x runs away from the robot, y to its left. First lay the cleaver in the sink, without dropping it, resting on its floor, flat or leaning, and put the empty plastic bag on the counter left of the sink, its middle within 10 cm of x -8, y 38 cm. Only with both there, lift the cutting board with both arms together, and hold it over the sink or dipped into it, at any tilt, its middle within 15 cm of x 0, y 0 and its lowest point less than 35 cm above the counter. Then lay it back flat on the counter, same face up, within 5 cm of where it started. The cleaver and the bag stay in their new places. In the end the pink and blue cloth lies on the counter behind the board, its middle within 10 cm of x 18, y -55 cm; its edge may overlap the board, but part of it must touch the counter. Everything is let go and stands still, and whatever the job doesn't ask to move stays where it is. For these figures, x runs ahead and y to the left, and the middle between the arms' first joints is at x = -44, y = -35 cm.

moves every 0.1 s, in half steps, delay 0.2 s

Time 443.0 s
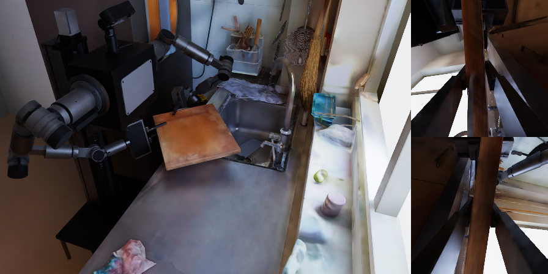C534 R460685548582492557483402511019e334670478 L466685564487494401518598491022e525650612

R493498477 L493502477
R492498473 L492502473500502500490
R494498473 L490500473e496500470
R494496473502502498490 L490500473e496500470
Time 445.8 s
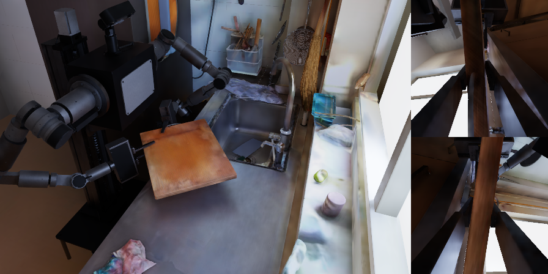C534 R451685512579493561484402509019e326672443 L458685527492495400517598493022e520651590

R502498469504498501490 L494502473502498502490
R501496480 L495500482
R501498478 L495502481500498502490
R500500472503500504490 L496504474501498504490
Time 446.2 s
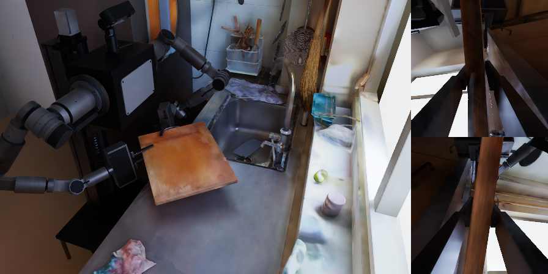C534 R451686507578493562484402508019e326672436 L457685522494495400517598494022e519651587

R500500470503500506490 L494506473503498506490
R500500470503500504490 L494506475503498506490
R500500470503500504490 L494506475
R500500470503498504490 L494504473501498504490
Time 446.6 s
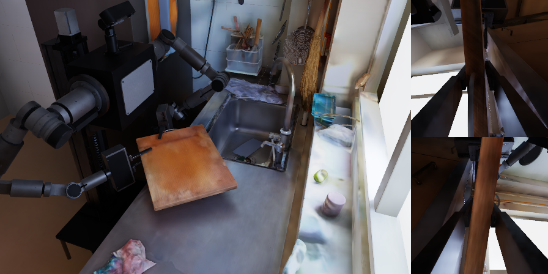C534 R450686501577494563487401507019e325671431 L456685517496496400514599496022e517652585

R500500476 L495504477e496510499
R500504476505500505490e497494492 L493508479503498506490
R498508474505502507490e495492495 L491512479503500508490
R498508476505502505490 L491514477503500508490
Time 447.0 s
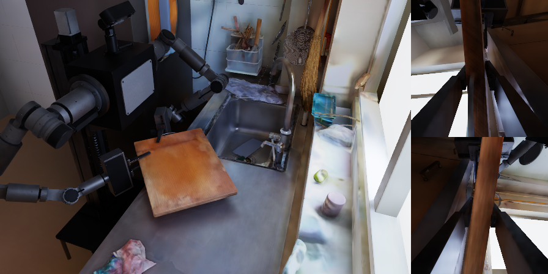C534 R449687496576496565489401506019e325669426 L455686512497497400512599497022e516653583

R500508476505502503490 L493514479503500506490
R501506480503502504490 L495510482
R502508484503502504490 L496512488501500506490
R502510488503502504490 L497516492501500506490
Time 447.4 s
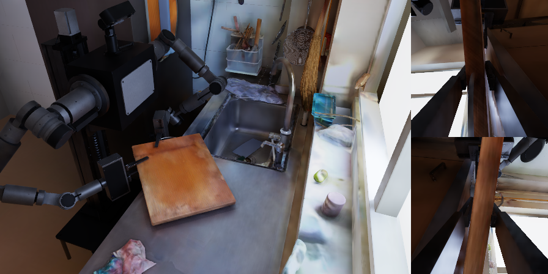C534 R448690492576498565494400504019e324667425 L453689507498499400507600498022e515654582

R504512489503502504490 L495518493503500506490
R504510489505502503490e499502508 L497516492503500506490
R504508489505502505490e500502512 L497514494501500506490
R505506491505502505490 L495512497501500508490
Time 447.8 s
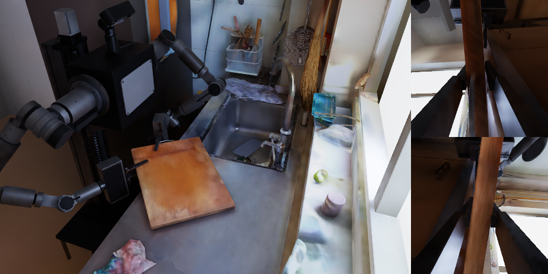C534 R447692490576499565495400505019e324667424 L453691505498499400506600499022e514656582

R505504493505502503490 L495510497501500506490
R505502495505502503490 L498510498
R507504495505502503490 L500510500503502506490
R507504495505502503490 L500510500503502506490
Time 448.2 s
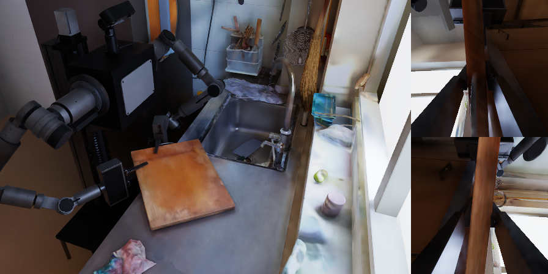C534 R447694489576500565497400505019e324667426 L452694505498500400504600499020e513657582

R507504495504504501490 L500510500
R507504495504504501490e501506508 L498510500
R507502495505502503490 L498508500501500506490
R508500497 L500506500
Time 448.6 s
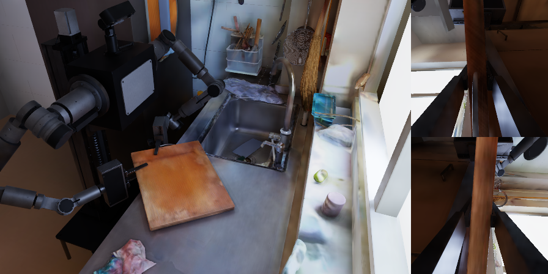C534 R446695489576501565498400504018e324667426 L452695505498500400503600500019e513657582

R509500495 L500506500
R509502495504504501490 L498506500
R507502495504504501490 L498508500
R507500495505502503490 L500508500501500506490
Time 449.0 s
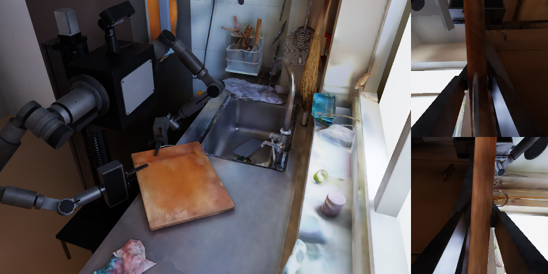C534 R447696489576501565499400503018e324667427 L452696505498500400503600500018e513658582

R507500495 L500508500501500506490
R507502495 L498508500503500506490
R507502495 L498508500503500506490
R507500495 L500508500
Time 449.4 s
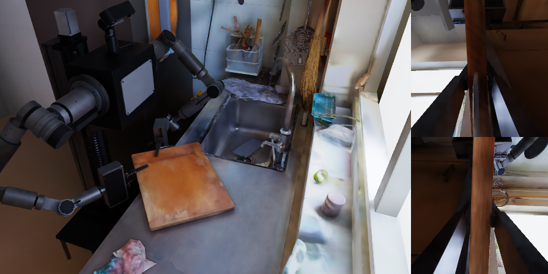C534 R447697489576501565500400502018e324668427 L453697504498500400503600500018e512659582

R507502495 L500510500
R507502495505504503490 L498510500
R507500495 L498508500
R509498495 L500506500
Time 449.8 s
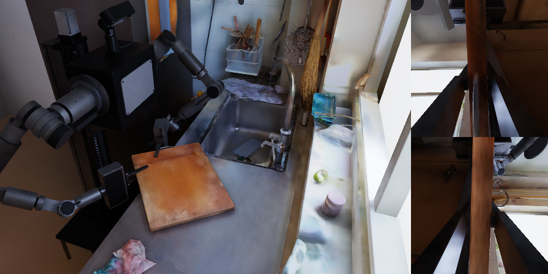C534 R447698489576501565499400502018e324668427 L453698504498500400502600500018e512659582

R509498495 L500504500
R509498495 L498506500
R506500497 L498506500
hold
hold
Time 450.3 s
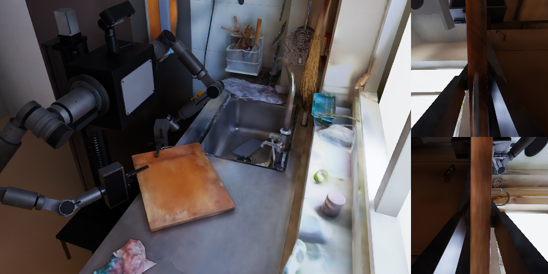C534 R447698489576501564501400500018e324668427 L453698504498500400501600500018e512659582

hold
R500500500500500500540 L500502500500500502533
R500500500500500500540 L500500500500500502533
R500498500500500500540 L500500500500500500526
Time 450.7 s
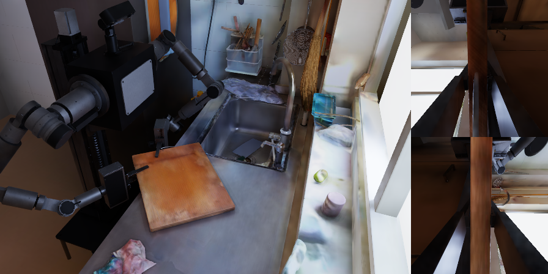C534 R447698489577501564501400500021e324668427 L453698504499500400500600500021e512659582

R500498500500500500540 L500500500500500500513
R500500500500500500540
R500500500500500498529
R500500500500500500516
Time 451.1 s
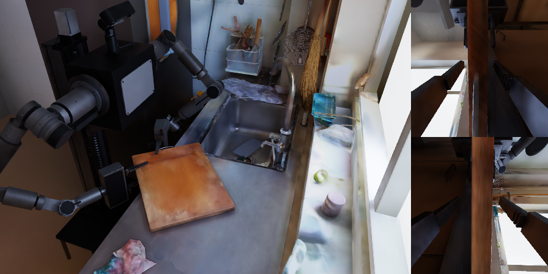C534 R447698489577502564502400501070e324668427 L453698504499500400500600500050e512659582

hold
hold
hold
hold
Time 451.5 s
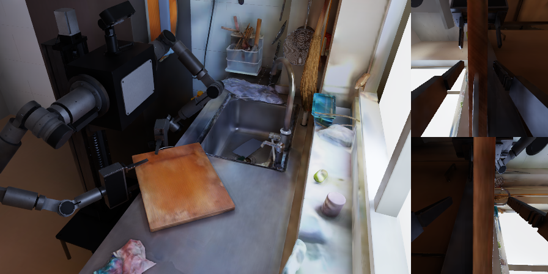C534 R447699489577502564502400501092e324668427 L453698504499500400500600500050e512660583

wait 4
L494500517500502500500e501502504
L484500559500506498500e502506512
L477496603500508498500e501512520
L477490621502508500500e502514526
L486486611502508502500e502512526
L495488574e503506518
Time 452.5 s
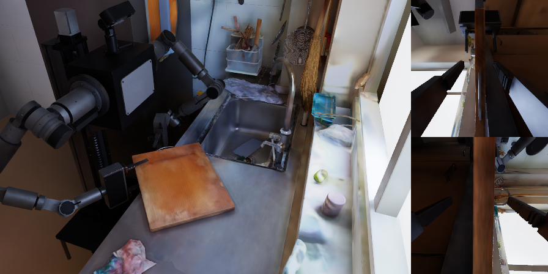C534 R447699489577502564502400501092e324668427 L449697519494500400501600500050e512661585

L498496529e501504508
L501500504
hold
hold
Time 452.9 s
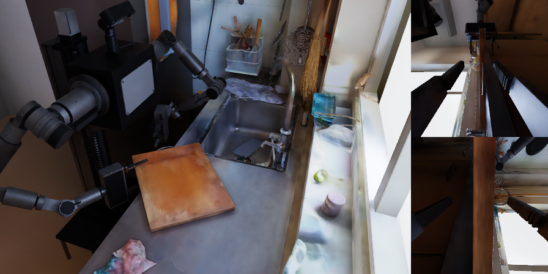C534 R447699489577502564502400501092e324668427 L447696532491501400500600501050e512663588

hold
R493498497e495494505
R474498486502502500500e479476521
R447498471502504500500e459452540
R422498463500506502500e449430552
R405500459499508504500e446412559
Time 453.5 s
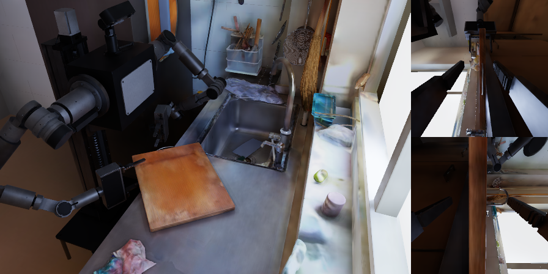C534 R444697487577500564500400500092e321664430 L447696532491501400500600501050e512663588

R393498459497506507500e454404557
R393496461497504508500e463406550
R409494471497502508500e475420536
R441494484497502505500e487448522
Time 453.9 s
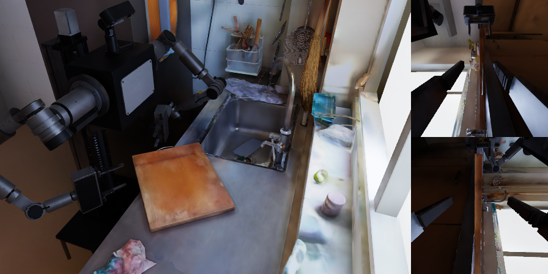C534 R423696478580503560503400501092e312648441 L447696532491501400500600501050e512663588

R477498493e495478509
R496500499
hold
hold
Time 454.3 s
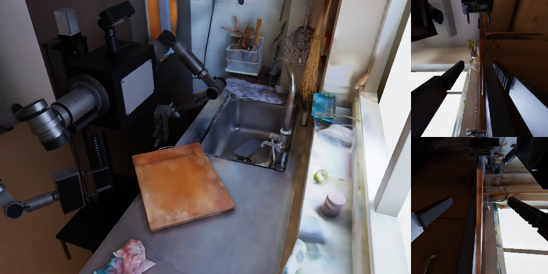C534 R413696476580507560507400502092e309637445 L447696532491501400500600501050e512663588

hold
R497502496498498500500e499498496
R492506487494498503500e499494490
R482512476488496504500e498488484
R472518464482492505500e496484476
R466520450477488505500e497478468
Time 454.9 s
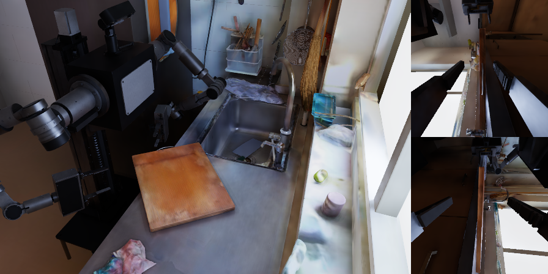C534 R412697473580509560507400506092e309637444 L447696532491501400500600501050e512663588

R461522439473486506500e498472460
R455522428469482507500e499468452
R452518418465478507500e502464447
R450514408462476506500e505458441
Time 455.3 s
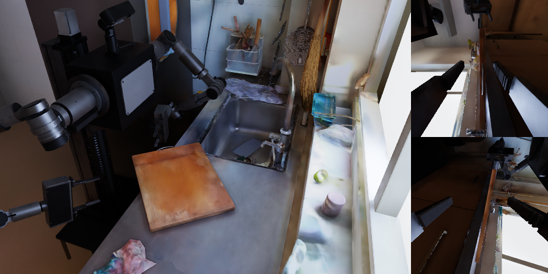C534 R404701461573524564510404525092e308631437 L447696532491501400500600501050e512663588

R453510402460472506500e508456434
R458504395459468508500e514454429
R466496390458464506500e521454426
R473488387458462506500e527454423
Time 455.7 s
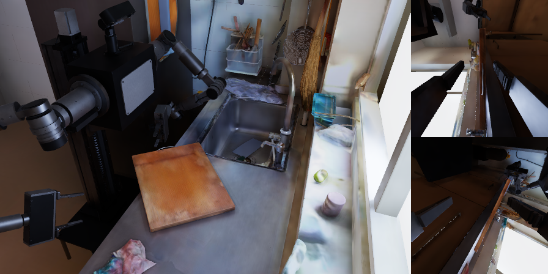C534 R395704441559546566507415553092e310623424 L447696532491501400500600501050e512663588

R485482385458460506500e533454422
R499478387458458504500e541458419
R514472391460456502500e549462420
R528468399464454501500e555468419
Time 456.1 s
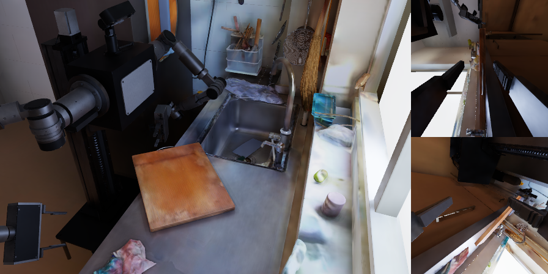C534 R390701416538569562491436576092e316613408 L447696532491501400500600501050e512663588

R541466407466454501500e561474420
R554464415467454499500e566478426
R566464426469454496500e570484429
R574466439473456494500e571490435
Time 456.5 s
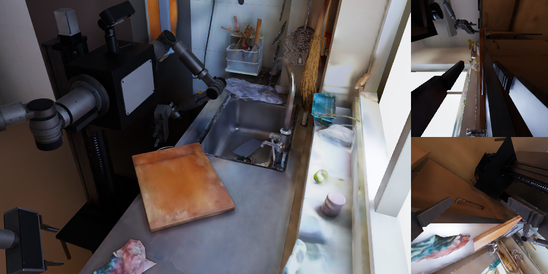C534 R397694395519584550464458583092e328607391 L447696532491501400500600501050e512663588

R580468450475458494500e572498441
R585470461477462493500e573504445
R587472471480464491500e572508453
R584474481484466490500e569512460
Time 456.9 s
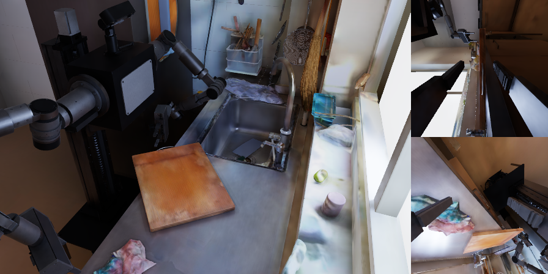C534 R413687382509593536437477574092e343605378 L447696532491501400500600501050e512663588

R579476490486470490500e563514464
R574478495488474490500e556516471
R567482500490478489500e551518476
R559484503493482491500e546518481
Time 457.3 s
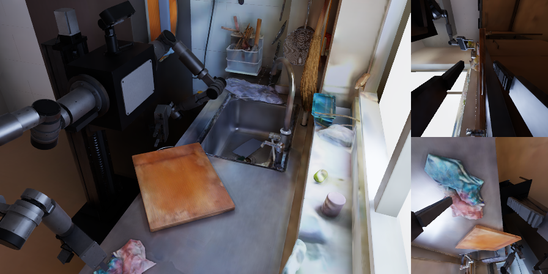C534 R431681378509596527420491559092e356608370 L447696532491501400500600501050e512663588

R549486505495484493500e538516484
R539488506497488492500e529512490
R529492504497492494500e519508493
R516494502e512504496
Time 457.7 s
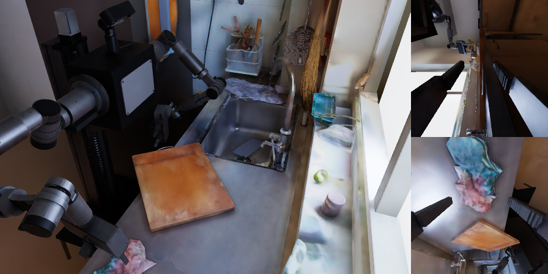C534 R442678379511596524412498548092e366612366 L447696532491501400500600501050e512663588

R506498501e504502497
hold
hold
hold
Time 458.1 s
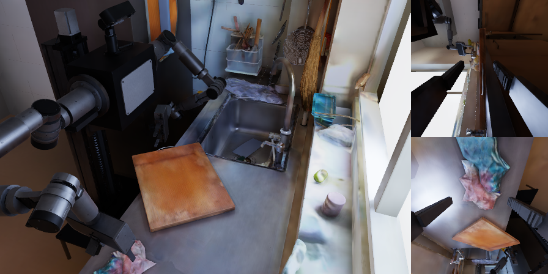C534 R445677380512597523411500546092e368613365 L447696532491501400500600501050e512663588

hold
R500512502e498500500
R503546508e496500501
R500580514e494502503
R495594521e494502503
R489586522e496502503
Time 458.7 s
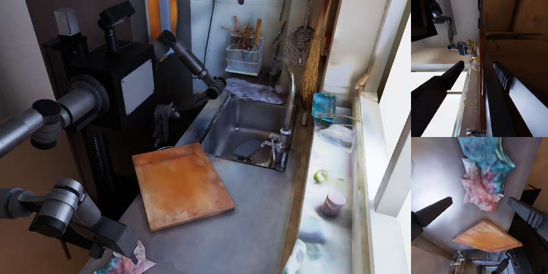C534 R447683380513596523411501546092e368613365 L447696532491501400500600501050e512663588

R488558516e498502500
R495524507e502502500
R500504502
hold
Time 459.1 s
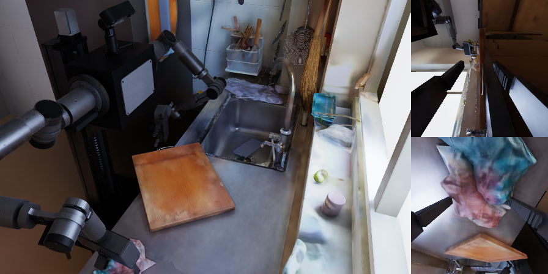C534 R445697384513596523411501546092e366613366 L447696532491501400500600501050e512663588

hold
hold
R498500500500498502460
R498500500500498502460
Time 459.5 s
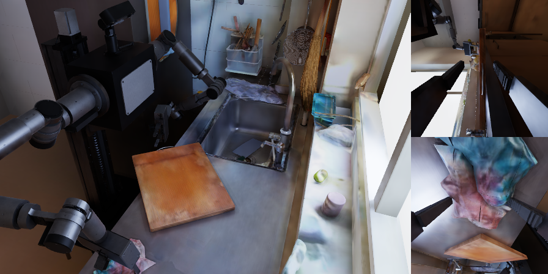C534 R445698384513596523411502546092e366613366 L447696532491501400500600501050e512663588

R500500500500500500460
R500500500500500500460
R500500500500500500460
R500500500500500500460
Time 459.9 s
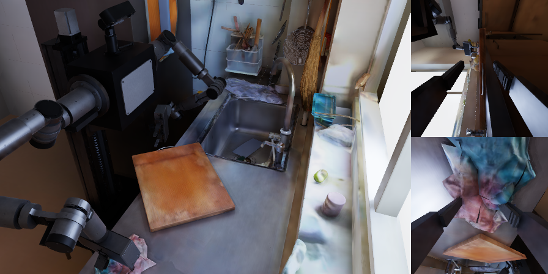C534 R445698384513596523411501545054e367613366 L447696532491501400500600501050e512663588

R500500500500500500460
R498500498500500500460
R498502498500500502460
R498502500500498502460
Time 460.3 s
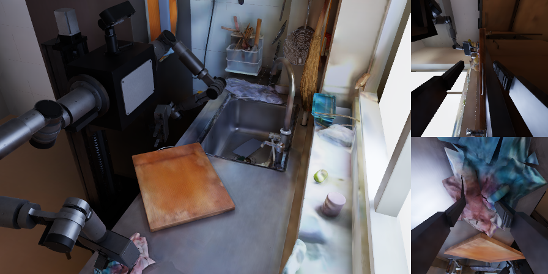C534 R445697384514596523411502546044e366613366 L447696532491501400500600501050e512663588

R498502500500498500460
R498502500500500500460
hold
hold
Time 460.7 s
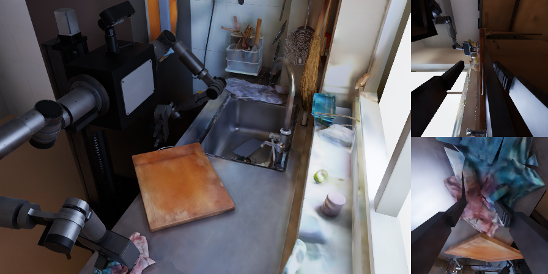C534 R445697384514596523411501546043e366613366 L447696532491501400500600501050e512663588

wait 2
R504502499500496500490e508504497
R517500504500486500490e523512493
R536498511502474498490e545522487
R557494518503464493490e565526486
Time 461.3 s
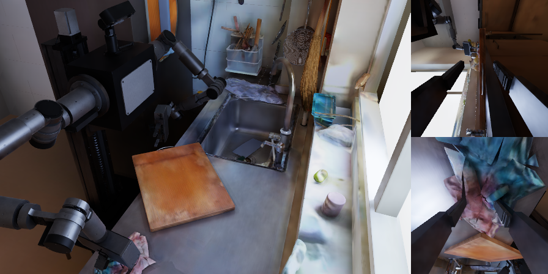C534 R446697384513596524410501544043e368613365 L447696532491501400500600501050e512663588

R570488524503454492460e583526488
R581480530501446492465e600522491
R586474536499440492475e615514497
R585464540499436492487e620502507
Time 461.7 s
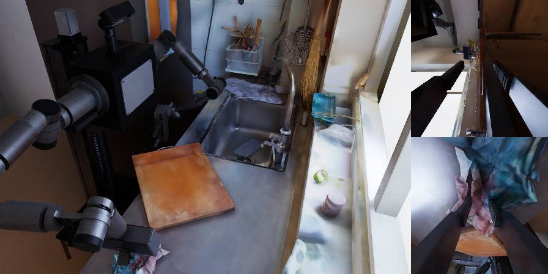C534 R458695388510595529401505516020e382618363 L447696532491501400500600501050e512663588

R581454543497436494500e620490517
R575446543495438495500e617478525
R565444545493442495500e604470531
R554446540493450497500e590466535
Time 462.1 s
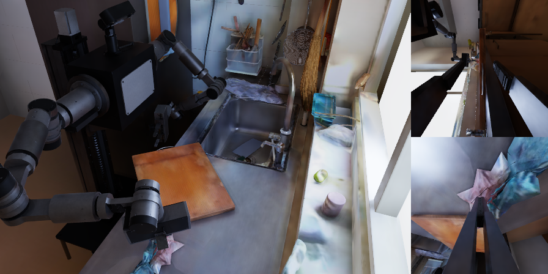C534 R474688396500596529405509469000e406618365 L447696532491501400500600501050e512663588

R541452534493458497500e574466534
R530460526496468499500e553472529
R516476514496482501500e533482519
R505490507498494500500e513494508
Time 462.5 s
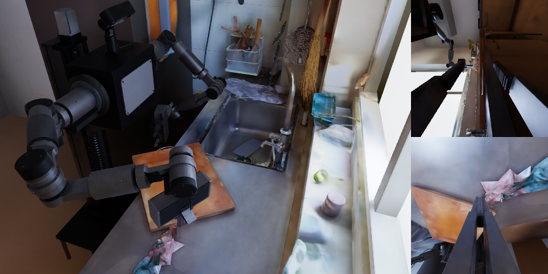C534 R485678404493597524422510439000e423612371 L447696532491501400500600501050e512663588

hold
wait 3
R493504493498514500514
R484506488496532503512
R482508485494536503518
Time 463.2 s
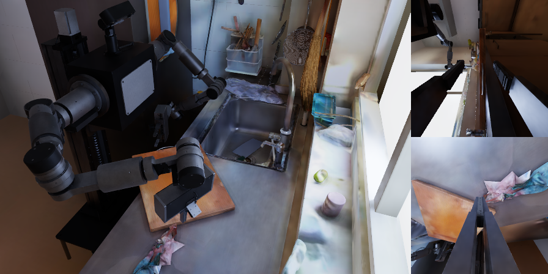C534 R486676405492597522424508436002e426610373 L447696532491501400500600501050e512663588

R482508487494536503511
R482508487496536503516
R482506485496536501512
R482506485494536501517
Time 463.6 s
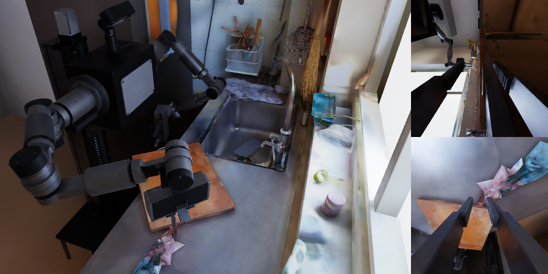C534 R482677402496598520409505459026e420610370 L447696532491501400500600501050e512663588

R482508487494534503512
R489504492498520502505
R491504493498518500512
R489506492496526501512
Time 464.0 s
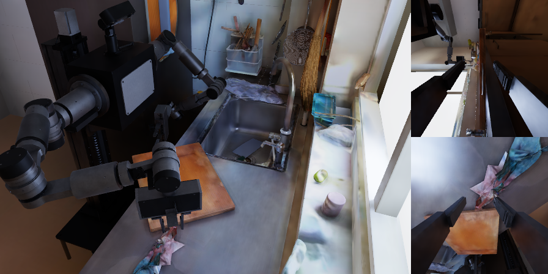C534 R479679399499598517402502482046e414610368 L447696532491501400500600501050e512663588

R487504492496524501505
R489504492496520501512
R491504491498520502512
R491504491498518502505
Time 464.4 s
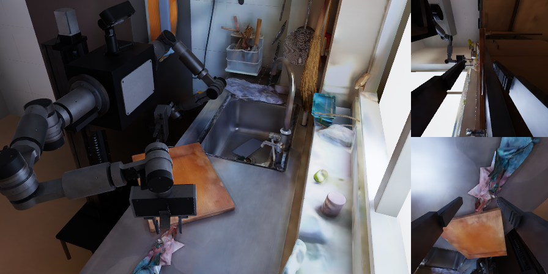C534 R476680398501599515400501499061e410610367 L447696532491501400500600501050e512663588

R491504493498516500500
R491502495498516500512
R493502495498514500512
R493502495498512500505
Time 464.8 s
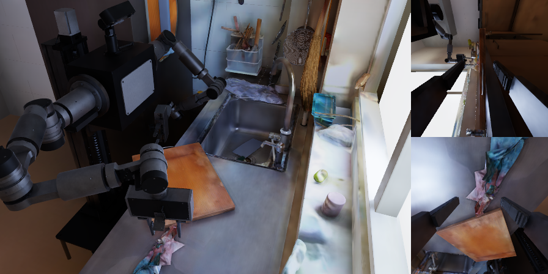C534 R475681396502599513401501513072e407610366 L447696532491501400500600501050e512663588

R493502495498512500500
R495502495498510502500
R495502497498508502500
R496502499498508500500
